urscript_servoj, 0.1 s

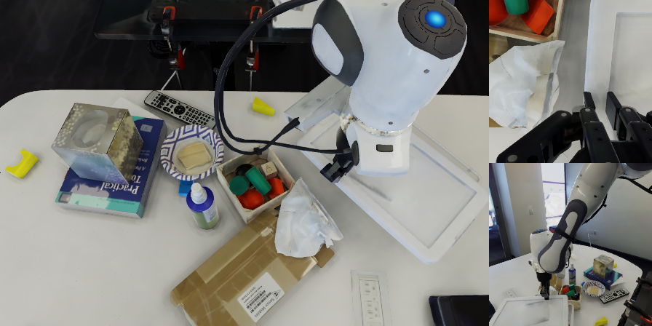R joints 22 43 2 -111 -3 153 -17, 556 249 137, 0 -1 -100, -66 75 0, 18. Camera 810 64 687, -45 0 -89, 1 100 0
servoj([0.3829, 0.7426, 0.0313, -1.9326, -0.0490, 2.6768, -0.3004])
rq_move(201)

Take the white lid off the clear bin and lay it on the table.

servoj([0.4139, 0.6234, 0.0403, -1.9707, -0.0433, 2.5966, -0.2640])
rq_move(255)
